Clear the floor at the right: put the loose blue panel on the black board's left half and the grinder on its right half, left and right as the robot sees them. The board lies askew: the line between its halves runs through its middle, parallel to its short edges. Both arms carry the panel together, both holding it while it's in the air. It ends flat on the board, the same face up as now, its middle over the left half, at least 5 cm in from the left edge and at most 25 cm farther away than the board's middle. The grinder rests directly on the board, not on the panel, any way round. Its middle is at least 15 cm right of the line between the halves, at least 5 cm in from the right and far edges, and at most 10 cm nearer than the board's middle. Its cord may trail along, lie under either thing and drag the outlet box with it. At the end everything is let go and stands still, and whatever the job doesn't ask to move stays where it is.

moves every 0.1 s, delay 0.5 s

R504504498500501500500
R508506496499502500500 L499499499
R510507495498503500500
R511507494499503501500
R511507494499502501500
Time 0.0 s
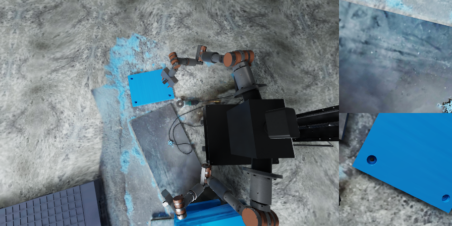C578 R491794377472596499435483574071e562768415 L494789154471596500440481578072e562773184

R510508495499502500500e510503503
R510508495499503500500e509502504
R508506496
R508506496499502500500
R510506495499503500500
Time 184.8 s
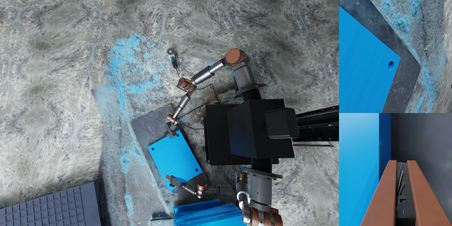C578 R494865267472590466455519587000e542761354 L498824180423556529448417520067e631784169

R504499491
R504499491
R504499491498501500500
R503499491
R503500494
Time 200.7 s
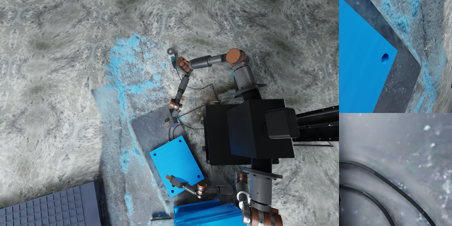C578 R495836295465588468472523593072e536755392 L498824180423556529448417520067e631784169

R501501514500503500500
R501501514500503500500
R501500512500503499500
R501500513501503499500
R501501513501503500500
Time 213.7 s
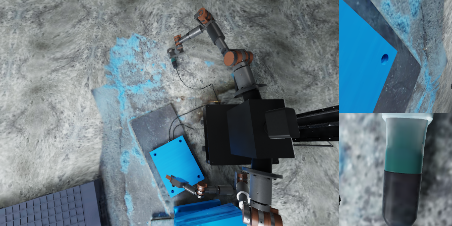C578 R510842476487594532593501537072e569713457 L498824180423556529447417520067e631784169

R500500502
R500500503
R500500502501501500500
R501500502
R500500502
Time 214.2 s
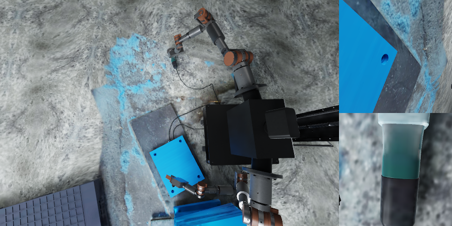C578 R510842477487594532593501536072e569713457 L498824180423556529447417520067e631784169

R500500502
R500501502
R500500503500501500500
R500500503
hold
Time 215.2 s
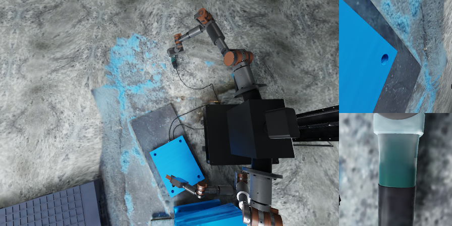C578 R511842480488593533594500534072e569714457 L498824180423556529447417520067e631784169

R500512501
R499514499502500501500
R499514500503500501500
R500514499503501500500
R500508500
R499509499501500501500
R499512500
R499514499502500501500
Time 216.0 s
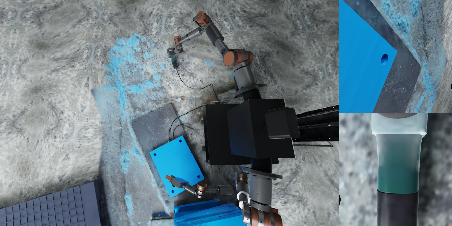C578 R510847480487592536594500533072e568718455 L498824180423556529447417520067e631784169

R500514500503501501500
R500514499503501500500
R499509499
R498508501
R498511505
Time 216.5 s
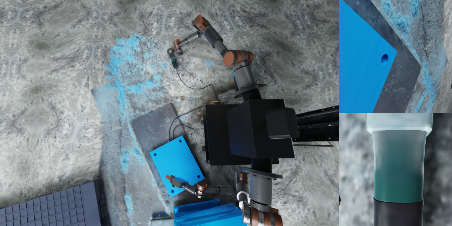C578 R510853481486590540595500532072e566725453 L498824180423556529447417520067e631784169

R499512506
R499512505
R499511504
R499509503
R499508503
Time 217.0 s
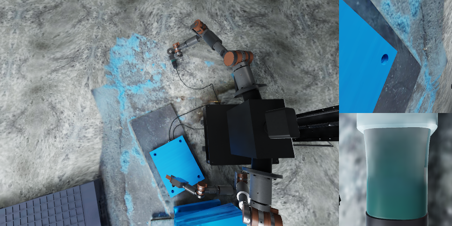C578 R509859482486589543595500531072e565731449 L498824180423556529447417520067e631784169

R499507503
R499507503
R500507503
R500506502
R499505502
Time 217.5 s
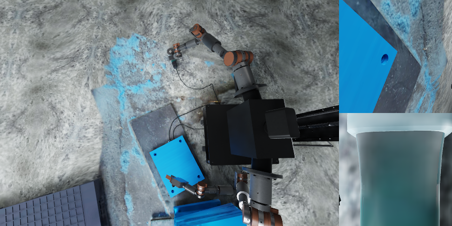C578 R509864484486589543595500531072e564736446 L498824180423556529447417520067e631784169

R499505502
R500505501
R500504501
R499503502
R499503501
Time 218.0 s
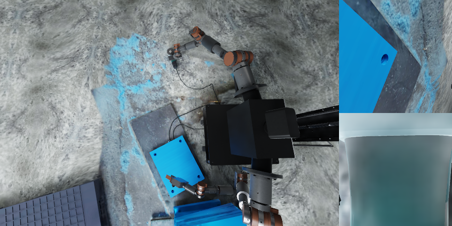C578 R508868486487589543595499531072e564740443 L498824180423556529447417520067e631784169

R500503501
R500503501
R500502501
R500502501
R499502501
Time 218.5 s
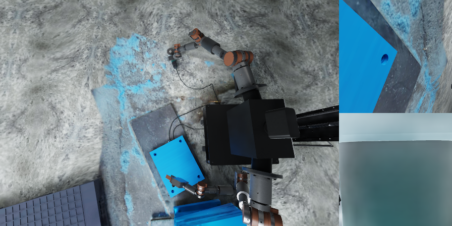C578 R508870487487589543595499531072e563743442 L498824180423556529447417520067e631784169

R500502501
R500502501
R500502501
R500502500
R499502500
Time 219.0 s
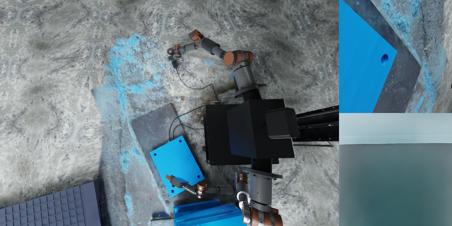C578 R508871487487589543595499531072e563745440 L498824180423556529447417520067e631784169

R499502501
R500502501
hold
hold
hold
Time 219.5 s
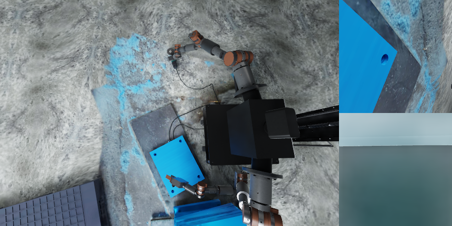C578 R508872488487589543595499531072e563746439 L498824180423556529447417520067e631784169

hold
R500500500500500501460
R500500500500500500460
R501500500500500500460
R499500500500500501460
R500500501500500500460
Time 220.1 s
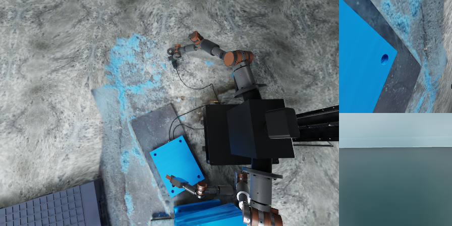C578 R508873488487589543595499531072e562747438 L498824180423556529447417520067e631784169

hold
hold
hold
hold
R500499500
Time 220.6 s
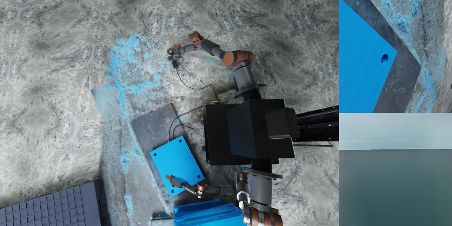C578 R507873488486589543595500531056e563746439 L498824180423556529447417520067e631784169

R500497500
R500493500
R500489500
R500487501
R499485502
R499484503
R499485501
R499490501
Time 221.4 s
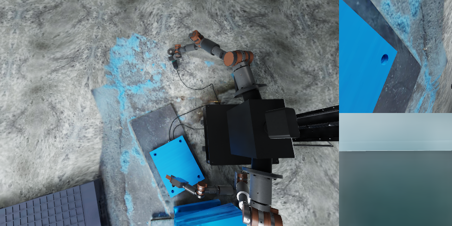C578 R508872486487590542595500531057e563745440 L498824180423556529447417520067e631784169

R498492498500499500490
R498490493500498500490
R497488492500497500490
R497488492
R497489492500498501490
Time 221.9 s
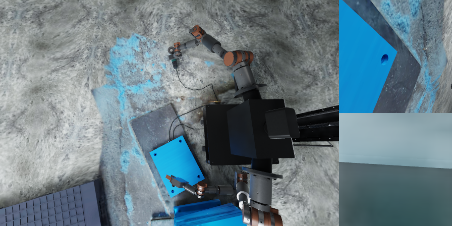C578 R508865486487590542595499531056e564737446 L498824180423556529447417520067e631784169

R497489493500497501490
R498490493500497500490
R497492492500497500490
R496494489500496500490
R496495487500496500490
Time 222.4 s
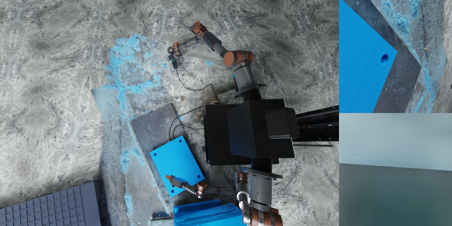C578 R507860482485590541594500535056e565732449 L498824180423556529447417520067e631784169

R496496488500497500490
R496496488500496500490
R496495487500496501490
R497496489500497501490
R497497489500497500490
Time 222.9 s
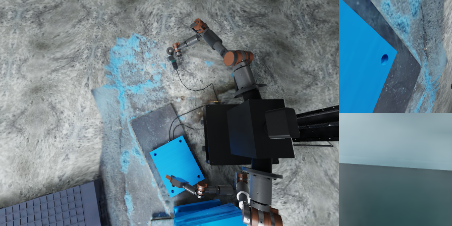C578 R506856477482590540591500542056e565728451 L498824180423556529447417520067e631784169

R497498487500496500490
R496499487500496500490
R496500487500497500490
R496499486500497500490
R497499486500496500490
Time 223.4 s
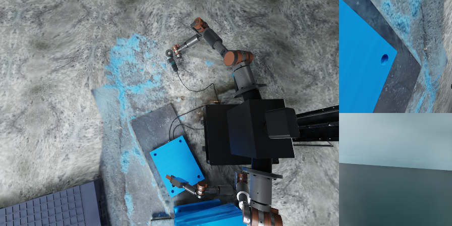C578 R505855470479590538588500547056e565726451 L498824180423556529447417520067e631784169

R496499487500496501490
R497499489
R497499489500497500490
R496499487500496500490
R496499486500497500490
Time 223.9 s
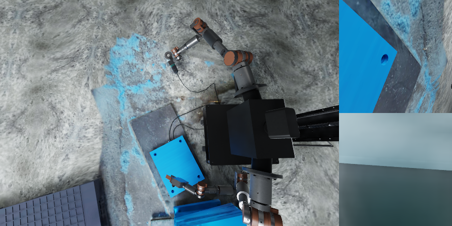C578 R503854463477590537584499554056e564727451 L498824180423556529447417520067e631784169

R496499486500497500490
R496499486500496500490
R497499486500496500490
R497499487500497500490
R497500489500498501490
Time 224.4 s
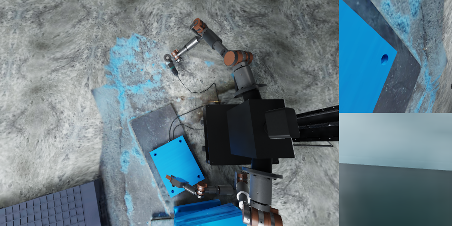C578 R501854456475590536581499559056e564727450 L498824180423556529447417520067e631784169

R496499488500497501490
R497499487500496500490
R496499486500497500490
R496499486500497500490
R496499486499496500490
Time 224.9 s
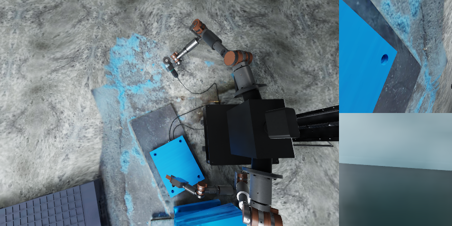C578 R500854450473590534577499563056e563728449 L498824180423556529447417520067e631784169

R496499486500496500490
R496499487500497500490
R497500488499497501490
R497499488500497501490
R497499487500497500490
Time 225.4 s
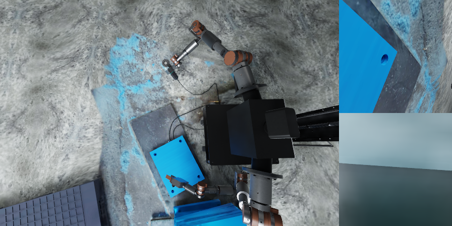C578 R499854442471590532573499568056e562730448 L498824180423556529447417520067e631784169

R496499486500497500490
R496499486500496500490
R496499486500496500490
R496499486500497500490
R496499486500497500490
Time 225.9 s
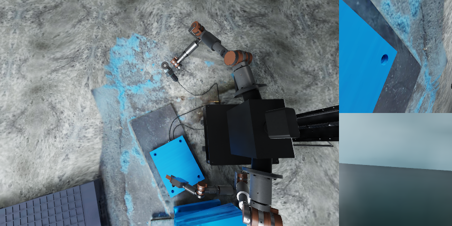C578 R497854436468590530569499573056e561731447 L498824180423556529447417520067e631784169

R497499488500497501490
R497499488500497501490
R497500487500497500490
R496499486499496500490
R496499486499496500490
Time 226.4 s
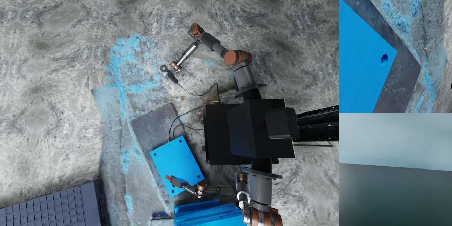C578 R495854428467590528563499577056e559733445 L498824180423556529447417520067e631784169

R496499486500497500490
R496499485500497500490
R496499485500496501490
R497499488500497501490
R497499488500497500490
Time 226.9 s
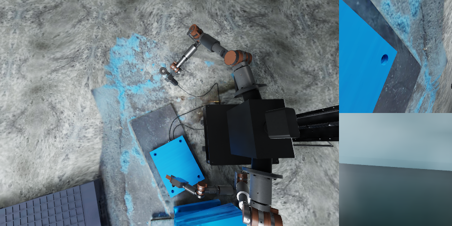C578 R494854421465590526558500581056e558735443 L498824180423556529447417520067e631784169

R496499487500497500490
R496499486500497500490
R497499486500496500490
R497499485499496500490
R496499486500497500490
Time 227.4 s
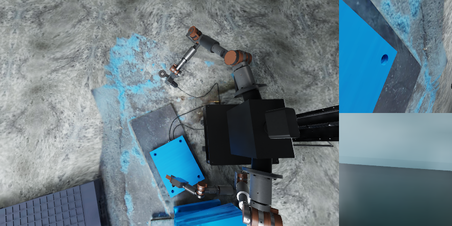C578 R493854414463590524553499585056e557737441 L498824180423556529447417520067e631784169

R496499486500497501490
R497499487499497501490
R497499488500497500490
R496499487500496500490
R496499486500496500490
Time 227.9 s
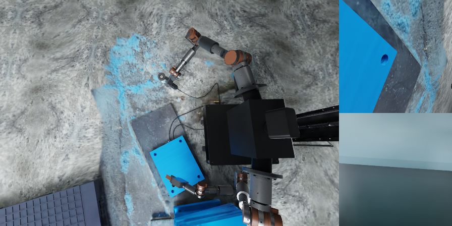C578 R491854407462590521547499588056e555738439 L498824180423556529447417520067e631784169

R496499486500497500490
R496499485500497501490
R496499486500497501490
R497499486499497500490
R497498488499497500490
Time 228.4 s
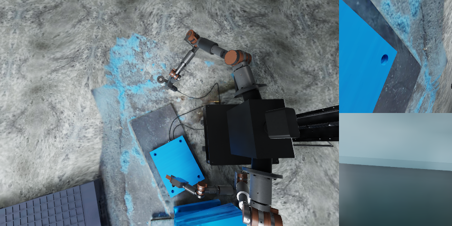C578 R490854400461590519541499591056e553740436 L498824180423556529447417520067e631784169

R497498488500497500490
R496499487500497500490
R496499485500496500490
R496499485500496500490
R496499486500497501490
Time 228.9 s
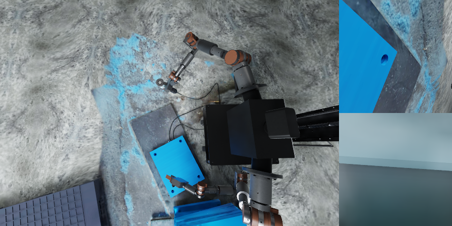C578 R488854393460590516536499593056e552742434 L498824180423556529447417520067e631784169

R496499486500497501490
R496499486499496500490
R496498488499497500490
R497498488500498500490
R497499486500497500490
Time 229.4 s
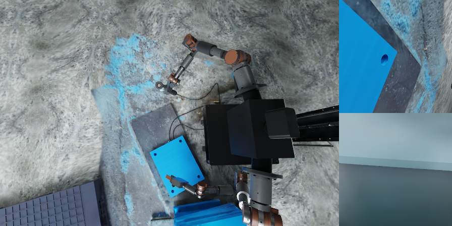C578 R486854386459590514529499596056e550744431 L498824180423556529447417520067e631784169

R496499486500496501490
R496499486500496501490
R496499485500497500490
R496498485499497500490
R496498486499497500490
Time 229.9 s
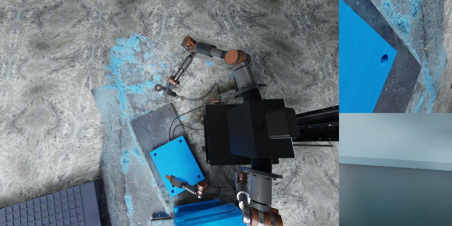C578 R485854380458590511523499597056e548745428 L498824180423556529447417520067e631784169

R496499488500497500490
R496499488500497501490
R497499486500497501490
R497498485500497500490
R496498486500497500490
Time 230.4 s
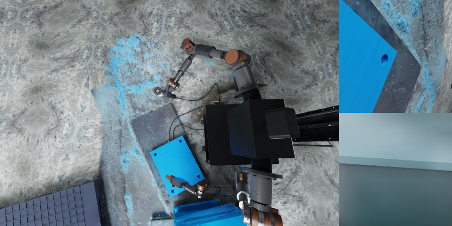C578 R484854372458590508517499599056e546747424 L498824180423556529447417520067e631784169

R496499486499496500490
R496499485499496500490
R496498486500497501490
R497498488500497501490
R497499488500497500490
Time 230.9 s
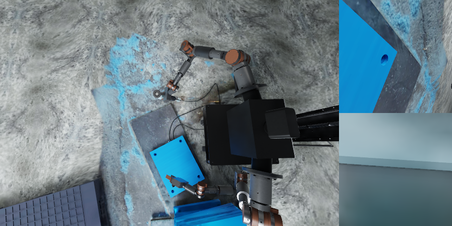C578 R482854365457590506511498599056e544748420 L498824180423556529447417520067e631784169

R496499486500497500490
R496499485499497500490
R496499485499497500490
R497498486500497500490
R497498486500496500490
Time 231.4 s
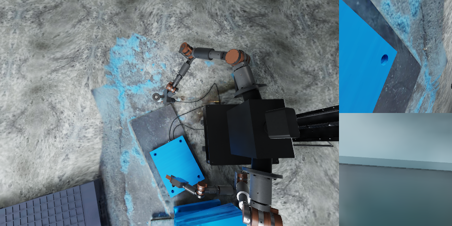C578 R481854359457590503505499600056e542749417 L498824180423556529447417520067e631784169

R496499485500496501490
R496499488
R497498487499497500490
R497498486499496500490
R496499486500497500490
